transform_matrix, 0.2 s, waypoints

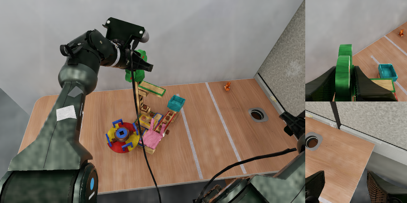R 131 -410 199, 24 -47 -85, -89 -45 0, 58. L 405 42 291, 61 -41 -68, -56 -83 0, 22. Camera -31 33 657, 59 -6 -80, -10 -100 0
right matrix: 0.378 -0.894 0.238 0.131 -0.759 -0.447 -0.473 -0.410 0.530 -0.002 -0.848 0.199; gripper: 0.058
left matrix: 0.557 -0.563 0.610 0.405 -0.382 -0.826 -0.414 0.042 0.737 -0.002 -0.675 0.291; gripper: 0.022

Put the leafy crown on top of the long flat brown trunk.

right matrix: 0.377 -0.895 0.238 0.131 -0.759 -0.446 -0.474 -0.409 0.530 -0.002 -0.848 0.199; gripper: 0.059
left matrix: 0.575 -0.569 0.587 0.404 -0.392 -0.822 -0.413 0.041 0.718 0.007 -0.696 0.288; gripper: 0.000
